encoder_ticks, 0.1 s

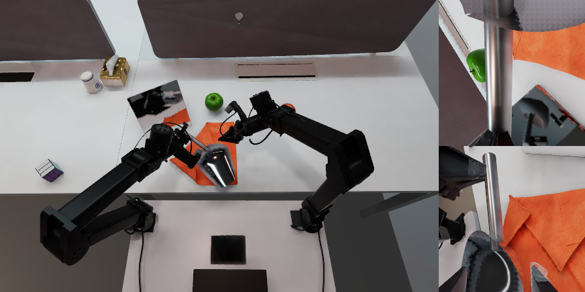R joints 29 91 61 -22 -53 0, 259 6 146, -9 87 -48, 69 -29 -66, 47. L joints -29 54 34 -15 -3 108, 274 140 136, 69 -40 -61, -35 55 -76, 4. Camera -161 14 899, 46 1 -89, -2 -100 -2
2382,3085,2744,1793,1446,2050,47,1713,2665,2437,1874,2017,3272,4

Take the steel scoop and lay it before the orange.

2392,3120,2789,1742,1422,2028,46,1710,2694,2447,1889,2069,3301,0
